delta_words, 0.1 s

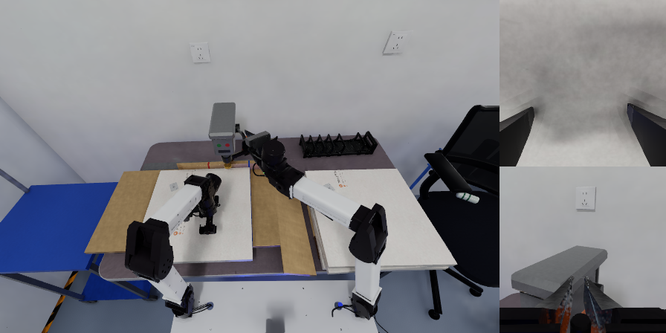R -31 475 582, -48 -8 88, 88 0 48, 10. L -169 771 397, 0 100 0, -3 0 100, 87. Camera 863, -2 75 67, 100 3 0

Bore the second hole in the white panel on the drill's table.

R right 2 down 35 tipnear 2 cw 1 tipright 1 close 1 L right 1 down 14 tipnear 1 open 1
